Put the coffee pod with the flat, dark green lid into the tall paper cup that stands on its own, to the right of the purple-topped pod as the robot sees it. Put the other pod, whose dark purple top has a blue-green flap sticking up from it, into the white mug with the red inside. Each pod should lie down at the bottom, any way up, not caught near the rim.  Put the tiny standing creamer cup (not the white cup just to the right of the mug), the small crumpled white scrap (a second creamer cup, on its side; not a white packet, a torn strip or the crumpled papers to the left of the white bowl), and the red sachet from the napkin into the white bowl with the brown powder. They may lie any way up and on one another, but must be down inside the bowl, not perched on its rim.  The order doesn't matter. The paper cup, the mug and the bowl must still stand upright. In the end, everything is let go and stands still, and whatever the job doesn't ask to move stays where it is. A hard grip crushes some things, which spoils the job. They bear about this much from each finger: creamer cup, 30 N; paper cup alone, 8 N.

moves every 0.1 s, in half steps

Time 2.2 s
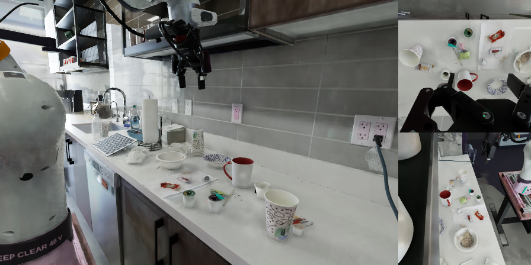C512 R494500412512598514434497575088e407431312

R500500500500500500482
R500500500500500500482
R500500500500500500485
R500500500500500500495
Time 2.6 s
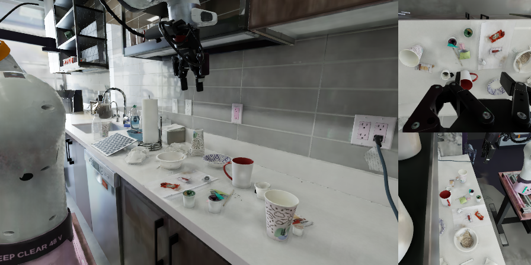C512 R494500412512598514434497575070e407431312

R500518500
R500536500499500502500
R499572502496500502500
R499600504495500504500
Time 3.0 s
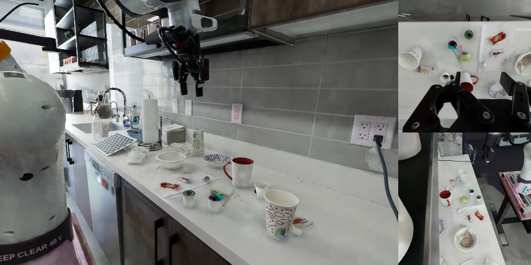C512 R494504412511599513434497575070e407430313

R498636506494498506500
R500660507494498506500
R498676506493498507500
R497682508493498507500
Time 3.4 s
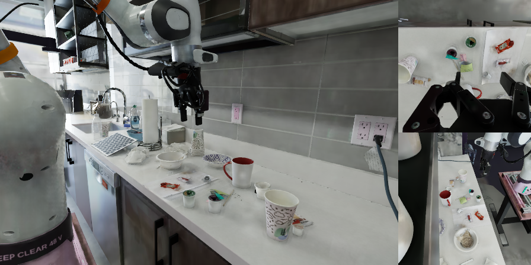C512 R494525412508599509434498575070e413428318

R497682508491498506500
R498682511491498506500
R501672510491500506500
R504664508491500506500
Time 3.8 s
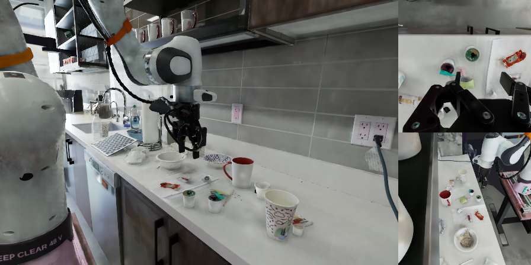C512 R493555412503600505433498575070e427426332

R507646507492500504500
R510630507492500504500
R510606507493500503500
R509586508
